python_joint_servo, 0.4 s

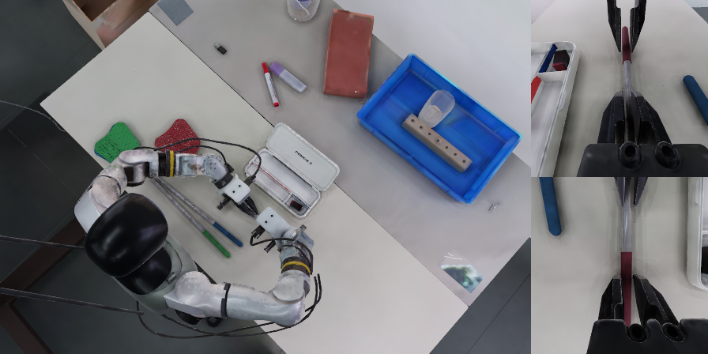R joints -87 -74 117 -6 46 6 35, 241 -170 21, 1 31 -95, 100 -6 -1, 12. L joints -43 23 -55 21 -23 4 -46, 246 -81 18, -6 -89 -46, -100 6 0, 7. Camera 65 -269 1431, 19 16 -97, 65 -76 1
right.servo_j([-1.525, -1.287, 2.048, -0.096, 0.797, 0.107, 0.616])
right.gripper.move(0.012)
left.servo_j([-0.749, 0.410, -0.953, 0.366, -0.397, 0.074, -0.803])
left.gripper.move(0.007)

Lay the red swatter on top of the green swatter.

right.servo_j([-1.523, -1.296, 2.052, -0.084, 0.793, 0.060, 0.628])
right.gripper.move(0.024)
left.servo_j([-0.746, 0.407, -0.954, 0.382, -0.398, 0.047, -0.811])
left.gripper.move(0.000)
